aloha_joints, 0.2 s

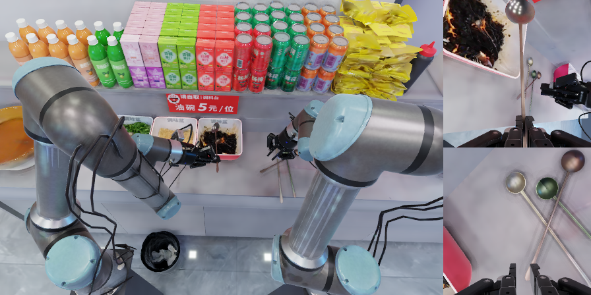R joints 80 -72 129 -145 -72 206, 470 -217 107, 3 30 -95, -59 -77 -26, 20. L joints 45 -63 143 -219 -111 111, 390 11 189, 24 -75 -61, 13 -60 79, 7. Camera -132 1 1052, 56 -1 -83, 2 -100 3
[0.783, -1.105, 2.493, -3.814, -1.942, 1.938, 0.08, 1.390, -1.264, 2.250, -2.532, -1.262, 3.591, 0.23]

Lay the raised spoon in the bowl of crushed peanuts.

[0.840, -1.227, 2.471, -3.525, -1.974, 2.043, 0.00, 1.508, -1.233, 2.262, -2.680, -1.502, 3.890, 0.22]
